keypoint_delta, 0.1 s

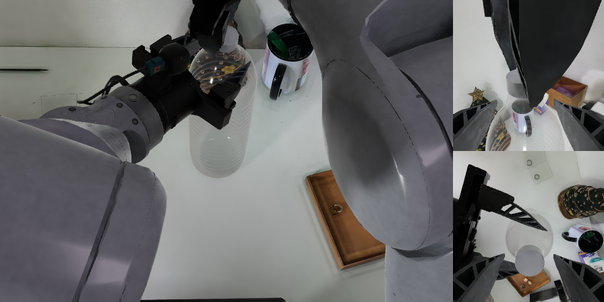R 13 520 437, 0 100 1, 32 -1 95, 55. L 18 566 438, 61 23 76, 78 1 -63, 64. Camera 847, 3 88 47, 100 -4 0

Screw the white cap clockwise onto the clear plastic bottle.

R506488494504502493491496522 L498500500511502491486503509
